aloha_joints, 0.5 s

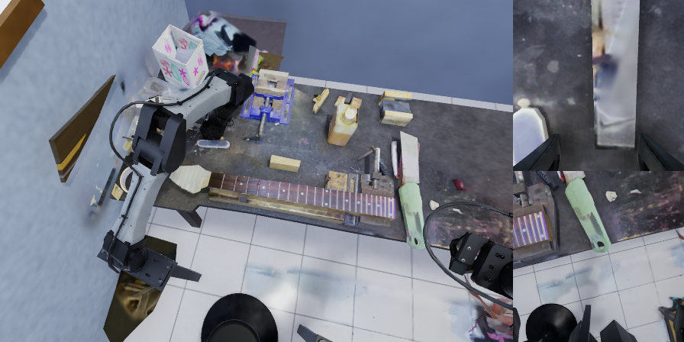R joints -13 77 98 -83 -6 -12, 276 -359 307, 49 -2 -87, 1 -100 2, 98. L joints -8 143 121 -80 -24 -111, 440 321 15, -12 43 -90, 98 19 -4, 49. Camera 60 -26 804, 36 17 -92, 42 -91 0
[-0.132, 2.490, 2.108, -1.388, -0.420, -1.931, 0.50, -0.229, 1.337, 1.715, -1.446, -0.096, -0.217, 1.00]

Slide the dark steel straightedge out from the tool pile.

[0.001, 2.344, 2.088, -1.361, -0.286, -1.763, 0.51, -0.229, 1.337, 1.715, -1.446, -0.096, -0.217, 1.00]
